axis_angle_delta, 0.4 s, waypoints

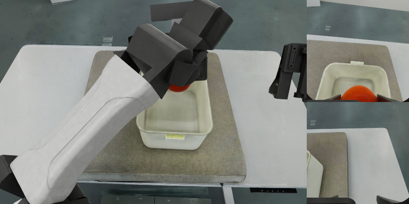R 336 -258 270, 73 -3 -68, -1 -100 2, 73. L 391 -12 249, 81 -1 -59, 7 -99 11, 66. Camera 52 22 611, 56 4 -83, 8 -100 1

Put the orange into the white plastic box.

right position: 0.0 0.0 0.0
left position: -1.8 0.6 -1.4; rotation: 0.33 0.11 0.94 4.6; gripper: 5.5
